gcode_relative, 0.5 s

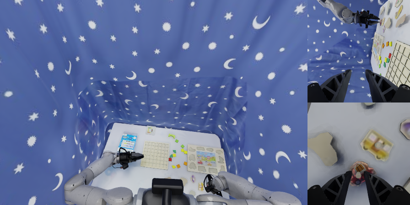R 166 -370 31, 0 -1 -100, 92 40 0, 25. L 331 147 158, 13 -99 0, -8 -1 -100, 26. Camera -58 62 1242, 64 2 -77, 5 -100 2

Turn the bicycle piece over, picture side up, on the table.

T1 G91 G1 X-50.3 Y8.5 Z14.7 A-3.4 B0.5 C26.2 S42.1
T2 G91 G1 X0.0 Y0.0 Z0.0 A0.0 B0.0 C0.0 S25.6
